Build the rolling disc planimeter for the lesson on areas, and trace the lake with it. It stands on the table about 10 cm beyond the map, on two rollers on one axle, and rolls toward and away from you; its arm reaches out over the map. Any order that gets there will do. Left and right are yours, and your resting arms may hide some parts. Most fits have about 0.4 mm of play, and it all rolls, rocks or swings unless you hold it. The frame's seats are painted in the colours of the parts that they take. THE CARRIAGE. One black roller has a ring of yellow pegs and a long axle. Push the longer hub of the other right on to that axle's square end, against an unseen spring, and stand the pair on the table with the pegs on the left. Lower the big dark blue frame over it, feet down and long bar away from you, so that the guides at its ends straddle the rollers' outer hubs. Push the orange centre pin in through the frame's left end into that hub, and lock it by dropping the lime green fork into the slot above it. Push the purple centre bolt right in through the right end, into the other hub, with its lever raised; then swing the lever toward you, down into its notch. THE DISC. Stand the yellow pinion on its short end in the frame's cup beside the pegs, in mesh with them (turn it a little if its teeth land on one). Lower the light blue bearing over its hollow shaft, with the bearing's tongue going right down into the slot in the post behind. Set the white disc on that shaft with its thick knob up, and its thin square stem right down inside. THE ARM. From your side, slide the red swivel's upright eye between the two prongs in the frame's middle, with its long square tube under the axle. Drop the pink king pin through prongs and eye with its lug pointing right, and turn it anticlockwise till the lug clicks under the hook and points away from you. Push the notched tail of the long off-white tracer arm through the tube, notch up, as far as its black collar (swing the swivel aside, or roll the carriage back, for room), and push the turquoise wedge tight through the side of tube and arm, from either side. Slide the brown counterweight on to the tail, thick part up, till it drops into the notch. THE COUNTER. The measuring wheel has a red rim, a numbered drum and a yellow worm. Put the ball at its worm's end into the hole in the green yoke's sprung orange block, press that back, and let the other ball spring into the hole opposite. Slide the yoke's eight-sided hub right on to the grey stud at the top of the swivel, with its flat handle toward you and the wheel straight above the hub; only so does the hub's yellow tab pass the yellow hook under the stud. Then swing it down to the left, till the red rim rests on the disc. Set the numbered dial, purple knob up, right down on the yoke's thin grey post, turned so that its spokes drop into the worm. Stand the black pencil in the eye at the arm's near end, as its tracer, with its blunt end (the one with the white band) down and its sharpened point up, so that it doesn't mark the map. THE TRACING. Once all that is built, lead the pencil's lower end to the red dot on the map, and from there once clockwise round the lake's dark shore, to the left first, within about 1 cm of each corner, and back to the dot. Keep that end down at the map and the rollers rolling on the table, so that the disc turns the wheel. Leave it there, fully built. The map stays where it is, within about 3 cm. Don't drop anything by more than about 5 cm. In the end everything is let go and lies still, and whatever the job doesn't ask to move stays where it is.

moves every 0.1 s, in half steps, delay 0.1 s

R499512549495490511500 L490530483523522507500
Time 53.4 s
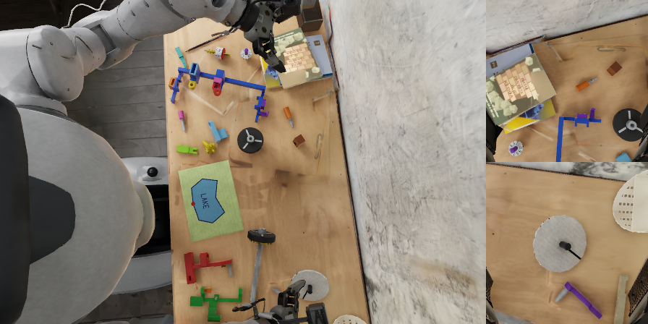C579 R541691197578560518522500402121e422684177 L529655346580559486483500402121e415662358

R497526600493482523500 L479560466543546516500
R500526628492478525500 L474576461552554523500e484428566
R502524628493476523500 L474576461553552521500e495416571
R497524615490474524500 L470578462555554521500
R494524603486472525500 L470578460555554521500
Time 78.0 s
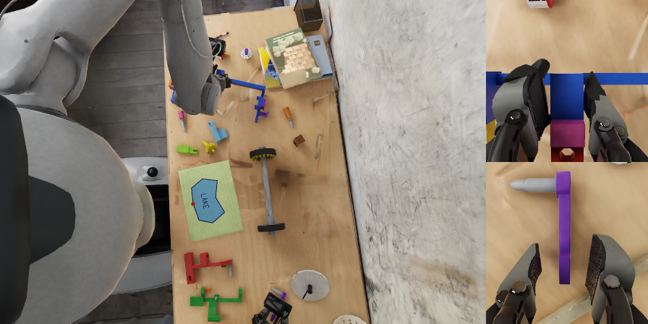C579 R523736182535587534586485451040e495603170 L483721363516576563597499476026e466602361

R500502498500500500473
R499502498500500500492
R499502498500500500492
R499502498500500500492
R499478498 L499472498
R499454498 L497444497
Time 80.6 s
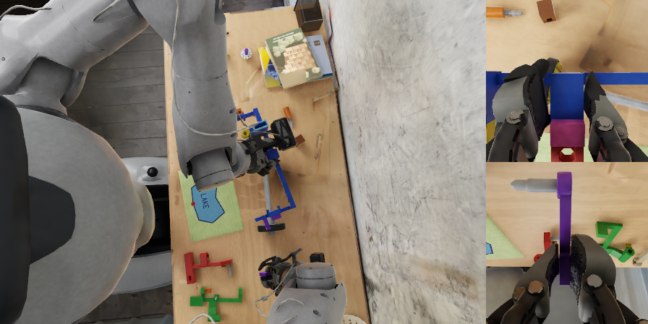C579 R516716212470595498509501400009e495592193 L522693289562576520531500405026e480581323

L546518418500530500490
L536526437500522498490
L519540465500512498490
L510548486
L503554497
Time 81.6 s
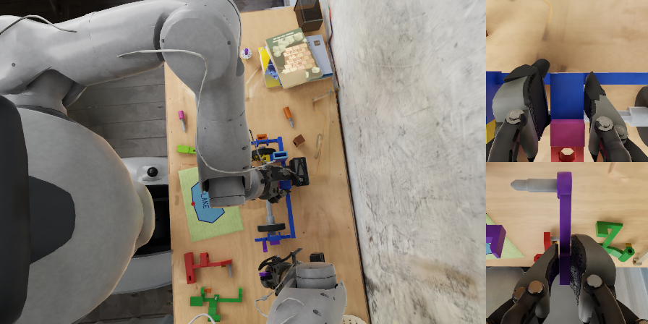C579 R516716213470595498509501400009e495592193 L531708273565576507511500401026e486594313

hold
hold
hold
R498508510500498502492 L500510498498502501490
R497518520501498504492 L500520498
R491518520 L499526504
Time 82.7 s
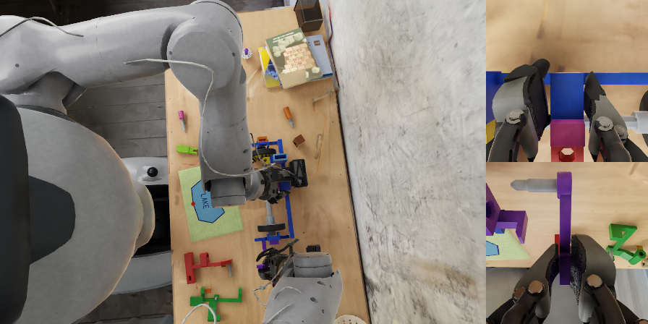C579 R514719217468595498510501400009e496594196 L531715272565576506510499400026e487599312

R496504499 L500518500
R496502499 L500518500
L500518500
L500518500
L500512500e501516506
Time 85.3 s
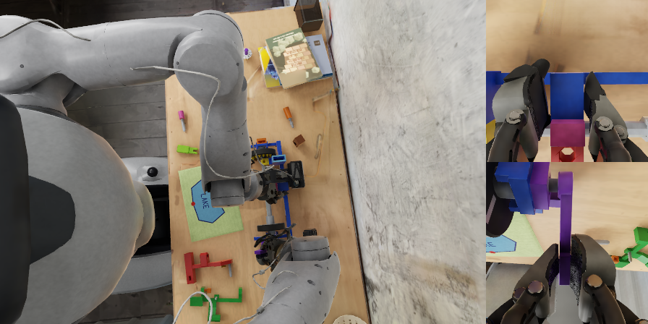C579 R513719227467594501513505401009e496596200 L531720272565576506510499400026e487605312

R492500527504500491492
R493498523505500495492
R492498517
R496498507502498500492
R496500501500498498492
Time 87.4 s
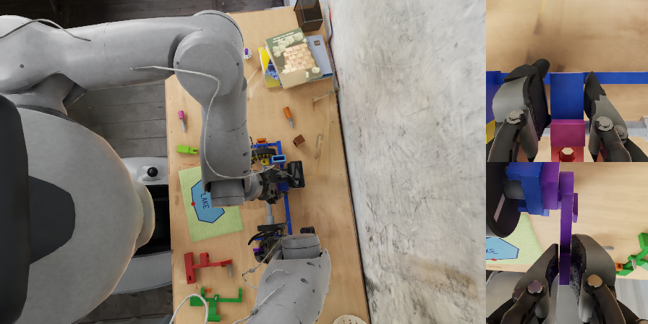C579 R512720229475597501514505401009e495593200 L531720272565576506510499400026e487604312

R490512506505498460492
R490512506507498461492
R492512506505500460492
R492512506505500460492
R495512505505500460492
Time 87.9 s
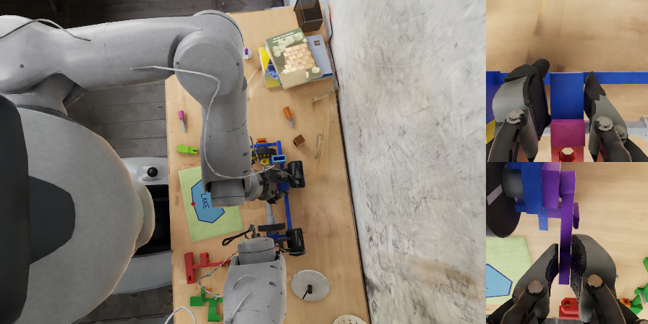C579 R510724229505600504515503401009e494588198 L531720272565576506510499400026e487604312

R495514503505500462492
R496514501502502464492
R496514501502504466492
R496510501501502480492
R496504501
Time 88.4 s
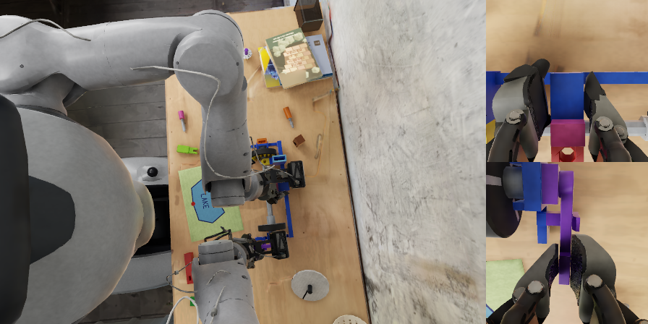C579 R509727229540591507513502401009e495595201 L531720272565576506510499400026e487604312

hold
hold
hold
L500500498500500498520
L500500498500500498520
L494474499500500500517
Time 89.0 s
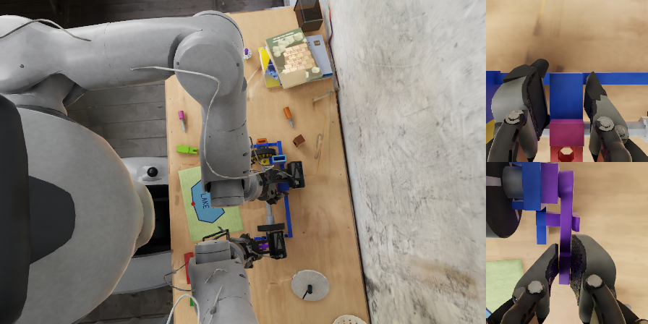C579 R508728229541591507513501401009e495596201 L531720272566575505509499400034e487604312

L486448505
L489438510502504500500
L490446516502508500500
L499470557505528503500e482444559
L506488594507548506500e473438578
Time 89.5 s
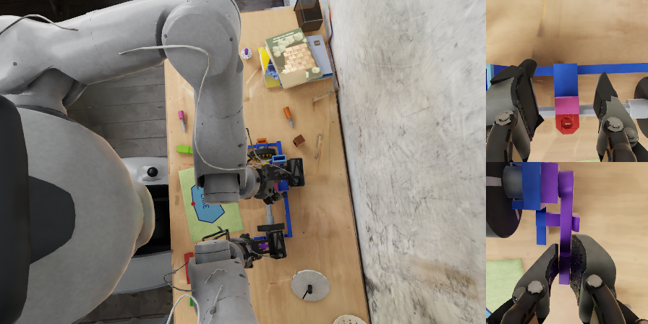C579 R508728229541591507513501401009e496596201 L529709272565576503506499400045e486595315

L515506635510556509500
L518514642512562509500
L523518654515562508505
L523518654515562508505e480498557
L524518652515562508500e486522560
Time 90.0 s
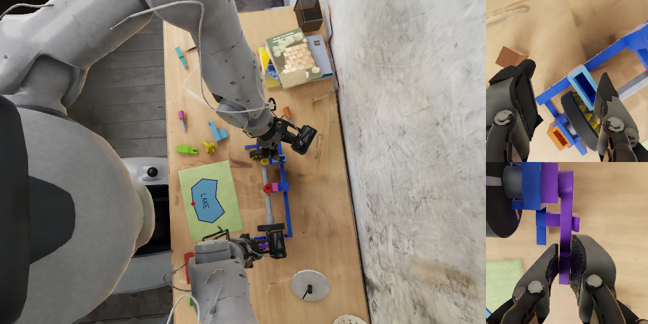C579 R508728229541591507513501401009e496596201 L532710299549581469446501416047e479584330

L524520648511562507500
L522524643510560509500
L522526641513560507500
L517544603509542504500e505592530
L511564566506522501500e501596523
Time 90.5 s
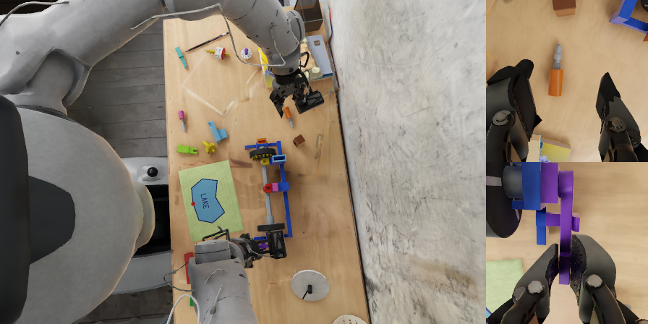C579 R508728229541591507513501401009e496596201 L536715331520587455409501459049e479595340

L501546523500508502500
L498518510
hold
hold
hold
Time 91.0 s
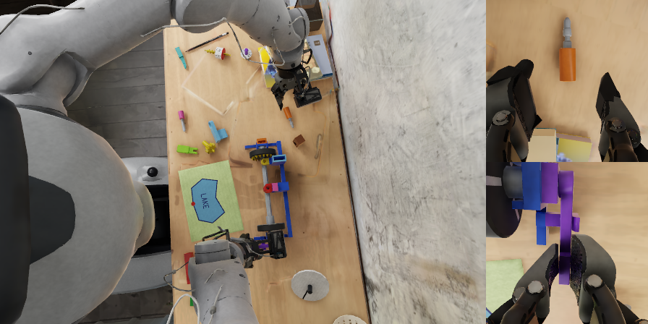C579 R509728229541591507513501401009e496596201 L537722336516588455406500466049e479607343

L502526500
L502552500
L497564497
L497558495
L499544496
L499534494
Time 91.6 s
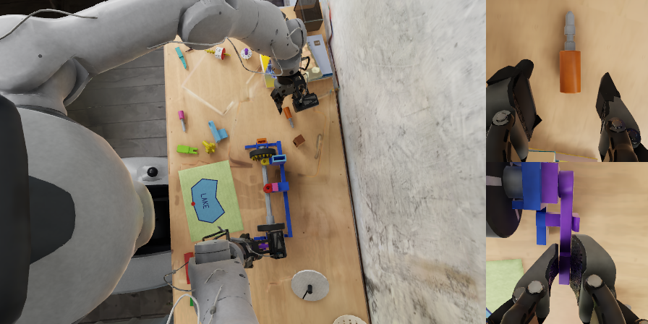C579 R509728229541591507513501401009e496596201 L538733337517588455406500466049e479618341

L499522496
L499512498
L500506500500500500460
L500502498500500500460
L499502498500500500463
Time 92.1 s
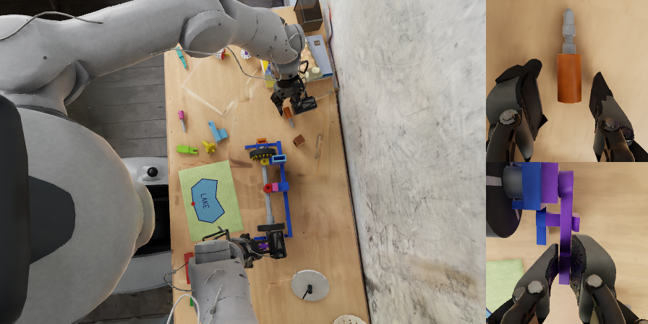C579 R509728229541591507513501401009e496596201 L538736336517588456406500466029e479622341

L499500498500500500482
L500500498500500500482
L500500500500500500482
L498478500
L496456499
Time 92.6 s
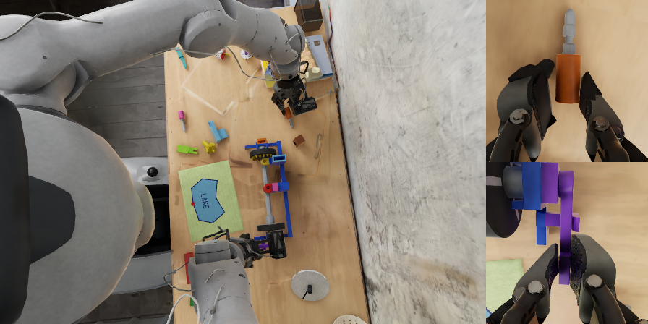C579 R509728229541591507513501401009e496596201 L538736336517588455406500466020e479622340

L469450499496508499490
L437460495490514498490e482436543
L401474493487520501490e471446555
L391476482482522498490
L398480478482522498490
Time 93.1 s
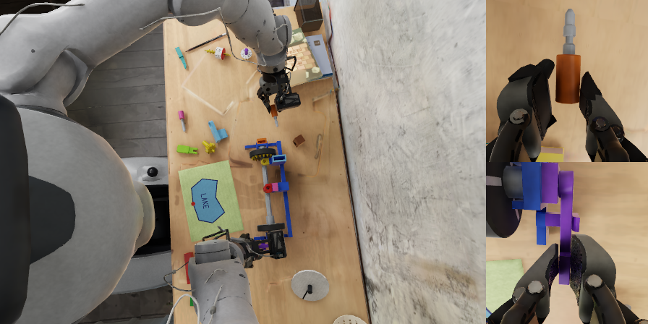C579 R509728229541591507513501401009e496596201 L522727334511585448403499478020e476608348

L405488484485520501490
L450498484490514500490
L487510485494508501490e494514509
L521520480e503530497
L540524477
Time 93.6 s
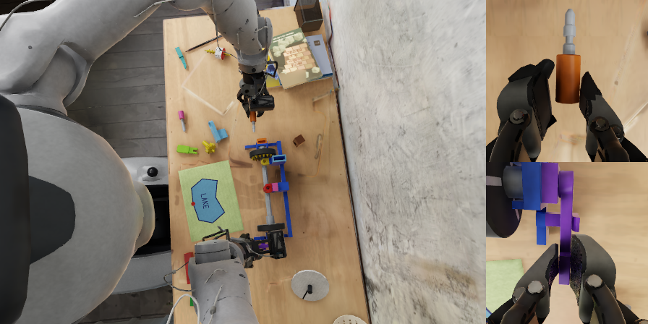C579 R509728229541591507513501401009e496596201 L508726330504579439400498491020e473605353

L528514484
L508504494
hold
hold
L499502496500494500490
L500502492498490500490
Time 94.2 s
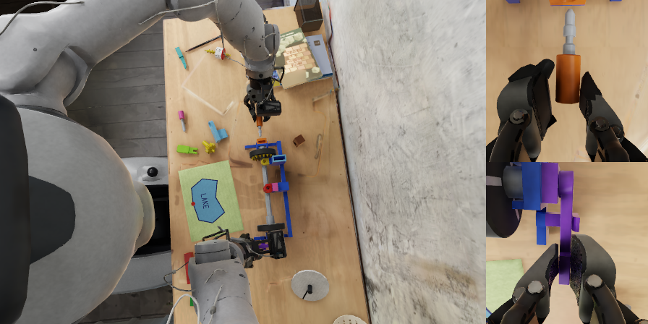C579 R509728229541591507513501401009e496596201 L513729327505579439400498491020e474610351

L501500488498494500490
L502498490
L502496490
L504498491
L504498482
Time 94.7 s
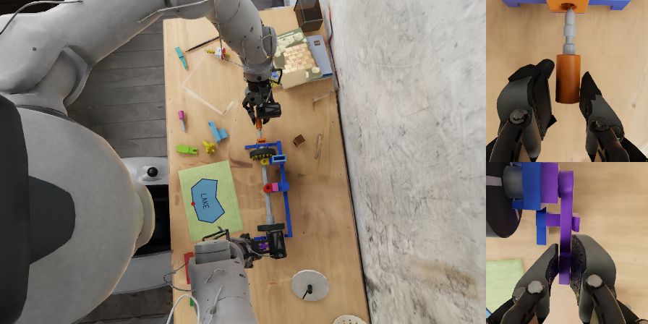C579 R509728229541591507513501401009e496596201 L513730325507579439401498487020e474609351

L504498476
L505498472
L505498472
L504496476
L503494478496500499490
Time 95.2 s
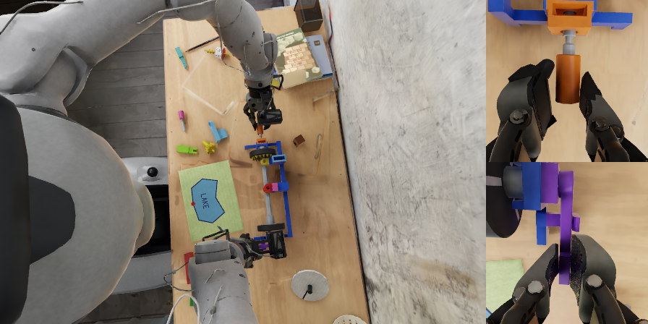C579 R509728229541591507513501401009e496596201 L514730320507579439401498487020e475609350

L505494481
L505494479496500499490
L505496481e497502505
L504494482e497502505
L503496486
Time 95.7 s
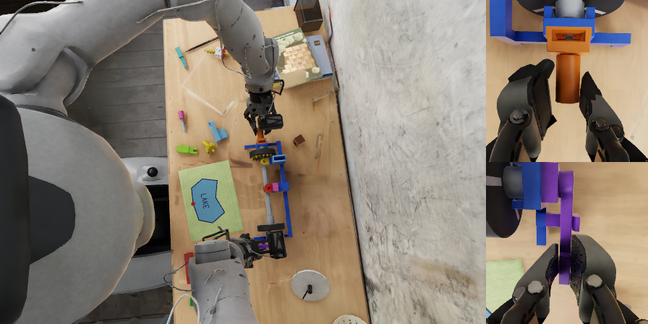C579 R509728229541591507513501401009e496596201 L514729316507578438401498487020e475609350

L504496484
L504496484
L504496484
L502498492
L502502500500500500490
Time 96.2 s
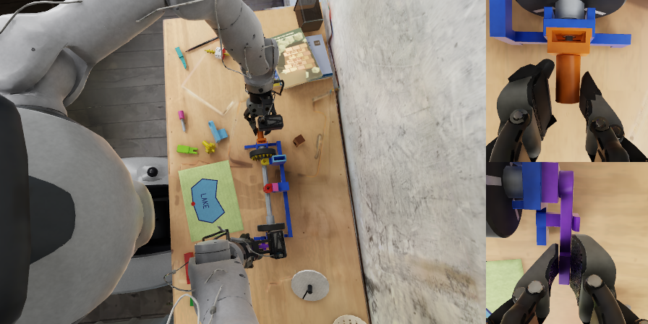C579 R509728229541591507513501401009e496596201 L514729316507578438401498487020e475608350

hold
hold
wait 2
L500500498500500500520
L500500498500500500520
L499474506500502498516
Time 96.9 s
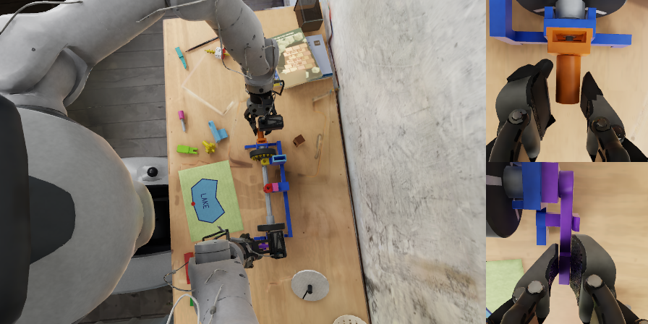C579 R509728229541591507513501401009e496596201 L514730316507578438401498487021e475609350

L497448514
L482446514505516495500
L463458508510530492500
L437478497514550485507
L422490490517566479507e493454496
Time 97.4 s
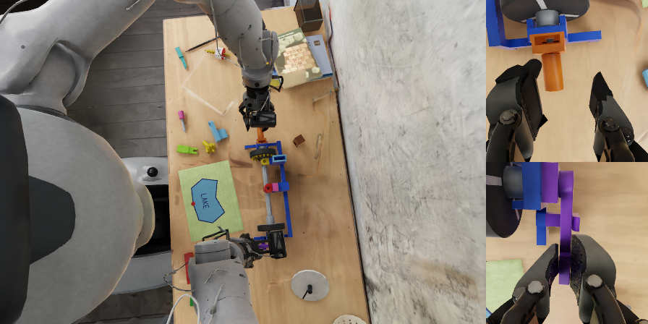C579 R509728229541591507513501401009e496596201 L508720317501581441400504504039e473598351

L409496485519572482509e494456490
L414494480517570481505
L414496482519572480507
L409498485521572480505
L407496484521572482506
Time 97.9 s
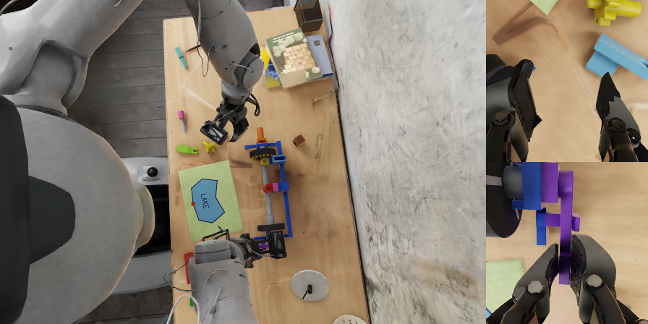C579 R509728229541591507513501401009e496596201 L487720313485591462425515565050e474587345

L407496484519572482500e509464453
L409496486519572482500e510472449
L408496480519572482500
L412496481519570482500
L412498483516566485500
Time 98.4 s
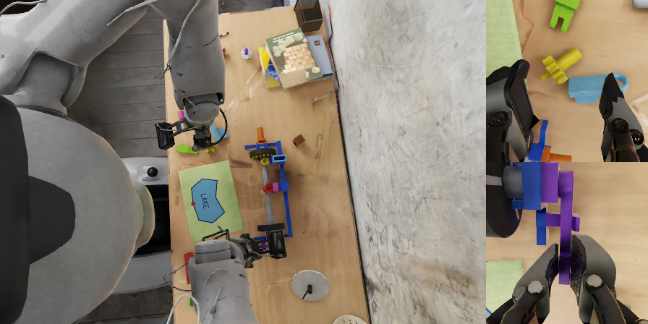C579 R509728229541591507513501401009e496596201 L465720309487599490483508598055e478580330

L411510485511548490500
L409522486507530496500
L440516494504514501500
L472504497e505516505
Le499500512
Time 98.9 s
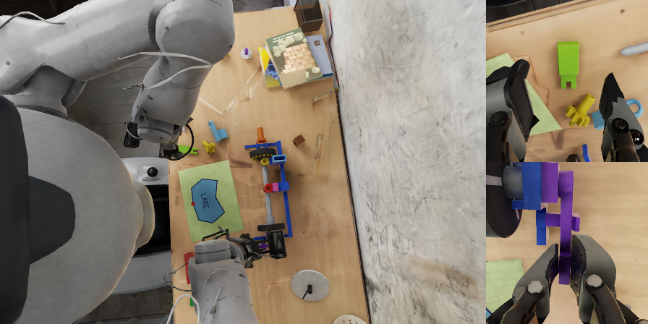C579 R509728229541591507513501401009e496596201 L448723306493600501514500599055e484588317

hold
hold
hold
L502524499497500479500
L507550497496498458500
L485558503497498469500
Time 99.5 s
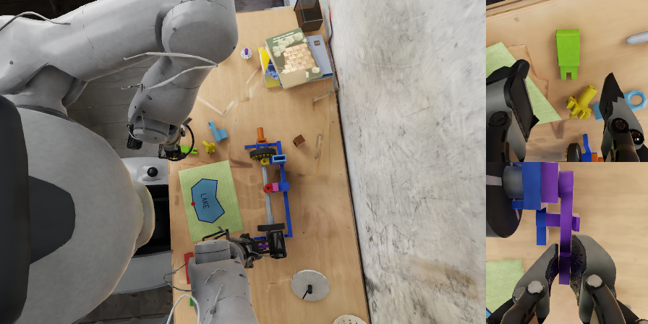C579 R509728229541591507513501401009e496596201 L451726305506600499514500599055e485593319

L483554504499498479500
L493542504499500487500
L491534504
L500522502
L500512500
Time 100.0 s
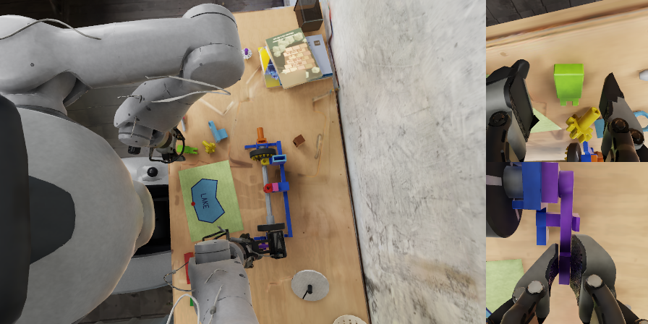C579 R509728229541591507513501401009e496596201 L449737306520598497513500599055e486615320

L500504500500500500460
L501502502500500500460
L501502502500500500460
L501500502500500498476
L501500502500500498478
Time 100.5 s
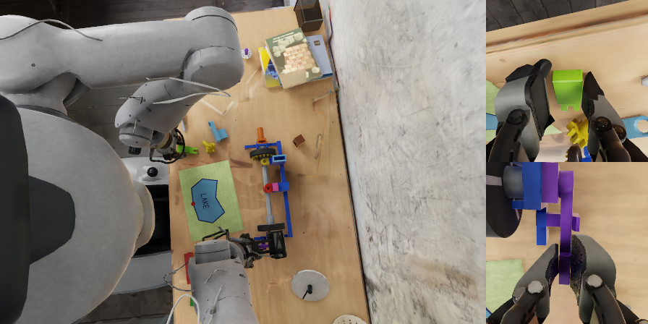C579 R509728229541591507513501401009e496596201 L449738305520598497514500599024e486616320

L500502502502500500478
L500500502502500500478
L501476502
L501454502
L514446501492492506490
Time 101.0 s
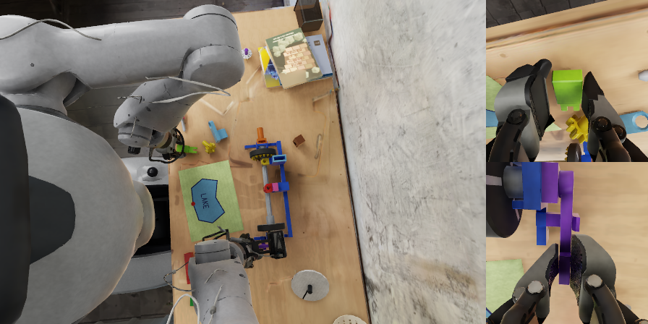C579 R509728229541591507513501401009e496596201 L449736306520598498514499599023e486615320

L525448500487484513490
L564452509474468525490
L586460510460454538490
L615460517458446539490e433400601
L615460517457444543490e438452596
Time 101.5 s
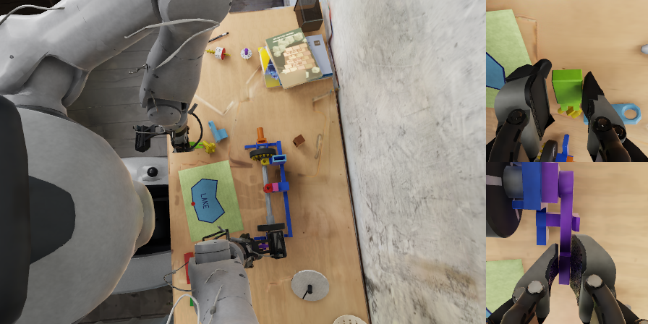C579 R509728229541591507513501401009e496596201 L457724305497597478486522597023e480589333

L616460515454444545490e452496587
L616462515452442544490
L614464513452442544490
L606470513454444545490
L598474513456446545490
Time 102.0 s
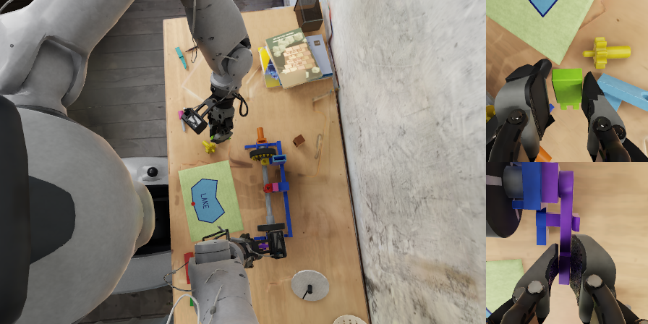C579 R509728229541591507513501401009e496596201 L482713308480573435431537562023e471592352

L596474512456446545490
L594476512456448545490
L592476512456448547490e487612513
L584484510459450544490e482606508
L581486507460452538490
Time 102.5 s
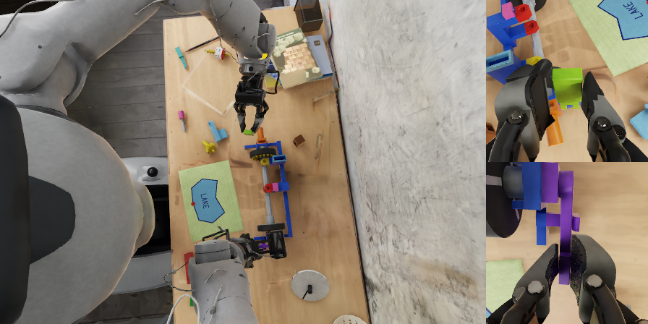C579 R509728229541591507513501401009e496596201 L506704310495533406401513509023e469616356

L547512491476472523490
L521536474491490510490
L505528479497498505490e491536496
L502510492e488516507
L503500503
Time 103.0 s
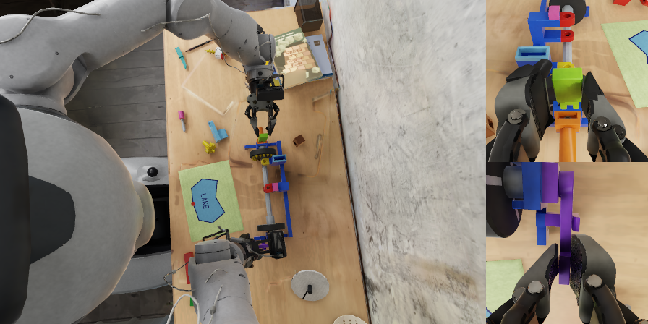C579 R509728229541591507513501401009e496596201 L515707307508518402400498492023e468630354

hold
hold
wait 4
L498506500502500499490
L498512500507500497490
L499512498507500497490
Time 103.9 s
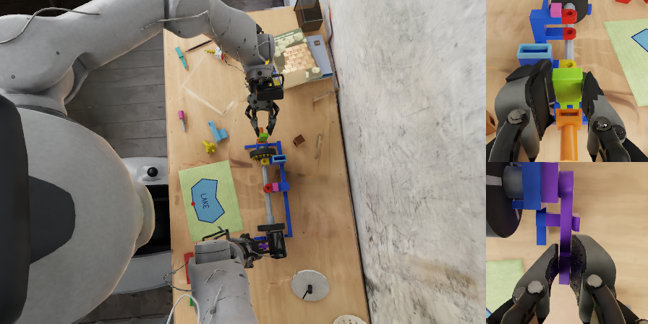C579 R509728229541591507513501401009e496596201 L515708307508520402400498491023e467631355

L502506499505498495490
L502506500e485508511
L502504500e484516508
L504504499
L502506500
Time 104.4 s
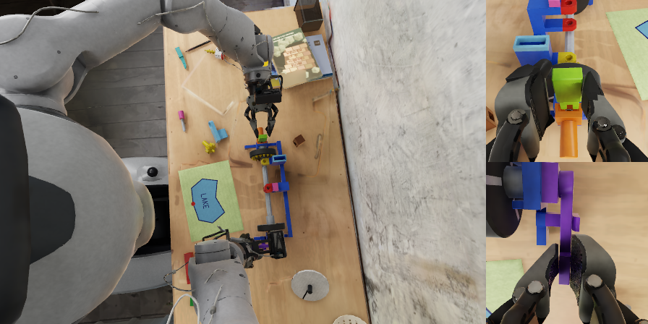C579 R509728229541591507513501401009e496596201 L515711307510523403400501490023e465632357

L500516500
L499524498
L498524500
L498518500500502502490e489528495
L500514500e488524497
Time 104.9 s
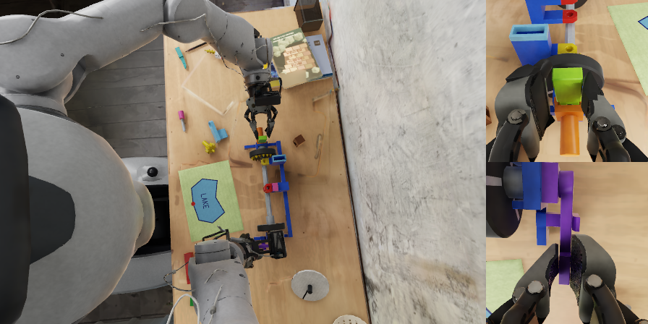C579 R509728229541591507513501401009e496596201 L514715307509523403400500491023e465636354

L502510500
L500510498
L500510498
L500506498
L498506500
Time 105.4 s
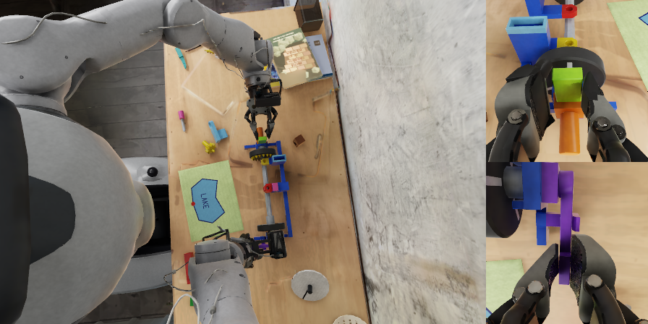C579 R509728229541591507513501401009e496596201 L515717307509522403400500491023e463640353

L499504498
L500504498
L500504498
L499504498e493504504
L499504498e493504504
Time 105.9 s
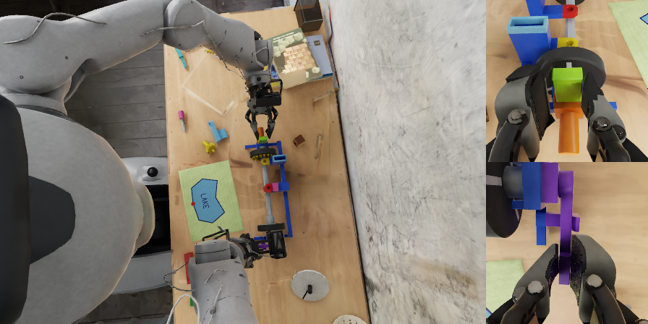C579 R509728229541591507513501401009e496596201 L515717307509522403400500491023e463641353

L499504498
L499504498
L499504498
L499504498
L499504498
L499504498
L499504498
L497504497
L497504497
L497504497
R500500500500500500516 L497504497500500498520
R500500500500500500516 L497504497500500498520
R488476497500500500513 L497476505500500502517
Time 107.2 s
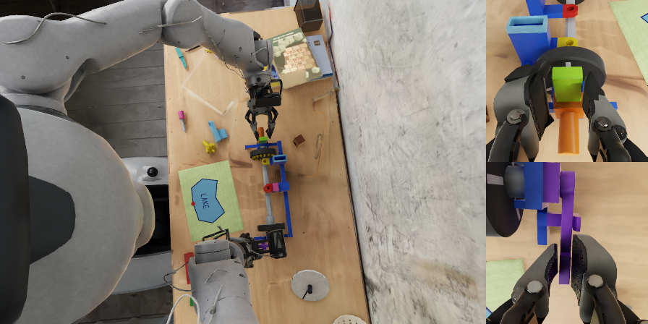C579 R509728229541591507513502401011e495596201 L515717307509522403400501491025e462641354

R475452492 L501444515499498504500
R463448489499484496507 L501436502502486519500
R459458484499468494506 L498444483502478535500e458432566
R445480472498450491519 L493448461498472551500e452440556
R440490465497438485516 L497452450498464559500
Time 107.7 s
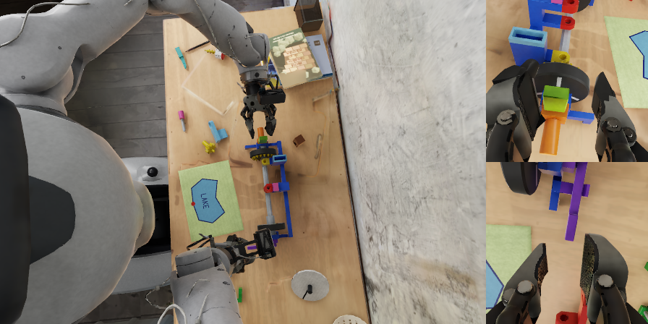C579 R501718229543589516531502405032e493589201 L513708306515528405404479479042e457628365

R428500458495430485515 L491456442501462566500
R424506457493426486507 L487460443502462570500
R424508455493426486500e510546519 L486460439502460577500
R428508456494424484500e513552505 L482460436501458581500
R428508456495428485500 L481458434502456585500e487448509
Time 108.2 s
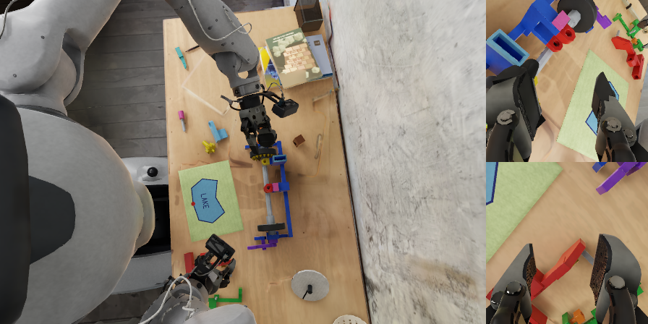C579 R484717223536582544583492445049e493594209 L513701294526542413441436451042e452614371

R428506458495426485500 L479458431502456585500e488462507
R429508461495430486500e507550506 L482452430498460578500
R437510462495436486500e509542490 L487454435498464569500
R438518467496456489500 L490462440503464566500
R428526475497470493500 L490462440503464566500
